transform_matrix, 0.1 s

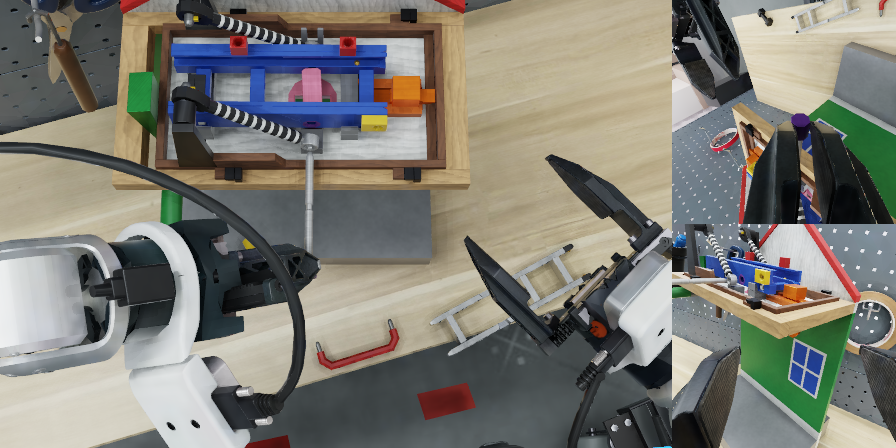R 240 -89 248, 86 51 8, 50 -86 11, 69. L 233 53 273, 8 -72 -69, 18 69 -70, 9. Camera 116 59 791, 26 -6 -96, -24 -97 0
right matrix: -0.125 0.501 0.856 0.240 0.057 -0.858 0.510 -0.089 0.991 0.113 0.079 0.248; gripper: 0.069
left matrix: -0.981 0.177 0.080 0.233 0.066 0.691 -0.719 0.053 -0.183 -0.700 -0.690 0.273; gripper: 0.009

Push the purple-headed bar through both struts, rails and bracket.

right matrix: -0.123 0.501 0.857 0.240 0.057 -0.858 0.510 -0.089 0.991 0.112 0.077 0.248; gripper: 0.070
left matrix: -0.982 0.174 0.079 0.235 0.064 0.692 -0.719 0.052 -0.180 -0.701 -0.690 0.273; gripper: 0.000
